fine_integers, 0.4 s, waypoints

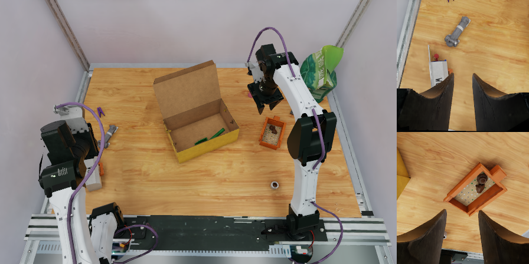R 411 -223 141, 17 1 -98, 37 -93 6, 45. L 217 362 231, 80 14 -58, 18 -98 1, 23. Camera -162 10 956, 50 2 -87, 1 -100 -1
41076,-22261,14140,30462,5950,2703,4468,21666,36227,23063,-27120,-2525,-14058,2323

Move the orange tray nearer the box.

43971,-27860,9823,30595,-3136,3779,4538,21662,36217,23045,-27125,-2528,-14052,2402
